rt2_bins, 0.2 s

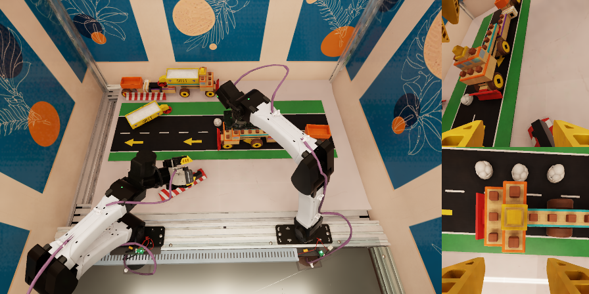R 363 -70 200, 43 0 -90, 5 -100 2, 46. L 190 100 170, 41 -81 -43, -84 -14 -52, 50. Camera -166 -1 943, 50 -1 -87, -1 -100 0

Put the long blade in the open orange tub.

0 128 128 128 129 128 128 126 126 136 118 131 152 143 121
